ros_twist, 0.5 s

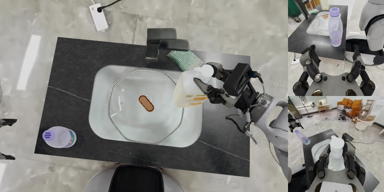R 435 -134 314, 51 84 -21, 86 -52 -1, 40. L 211 407 143, 17 -92 -34, -98 -17 -1, 106. Camera 231 -4 900, 21 2 -98, 11 -99 0

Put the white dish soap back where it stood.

right_twist: {linear: {x: 0.093, y: -0.112, z: -0.002}, angular: {x: 0.00, y: -0.01, z: -0.22}}
right_gripper: {position: 0.000}
left_twist: {linear: {x: 0.000, y: 0.000, z: 0.000}, angular: {x: 0.00, y: 0.00, z: 0.00}}
left_gripper: {position: 0.107}
